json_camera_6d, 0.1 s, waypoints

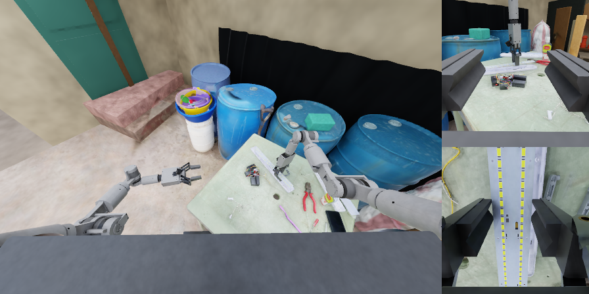R 405 178 997, 3 67 74, 88 -37 30, 38. L -122 142 812, 98 -14 10, 17 76 -63, 57. Base. Camera 937, -1 -64 -77
{"right": {"position": [0.405, 0.178, 0.997], "rotation": [-0.470, -0.643, 0.605, 0.882, -0.366, 0.296], "gripper": 0.038}, "left": {"position": [-0.122, 0.142, 0.812], "rotation": [-0.011, -0.636, -0.772, 0.174, 0.759, -0.628], "gripper": 0.057}, "base": [0.000, 0.000, 0.000]}

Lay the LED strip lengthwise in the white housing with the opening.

{"right": {"position": [0.408, 0.191, 1.015], "rotation": [-0.470, -0.643, 0.604, 0.882, -0.367, 0.296], "gripper": 0.031}, "left": {"position": [-0.123, 0.141, 0.813], "rotation": [-0.009, -0.642, -0.767, 0.176, 0.754, -0.633], "gripper": 0.058}, "base": [0.000, 0.000, 0.001]}
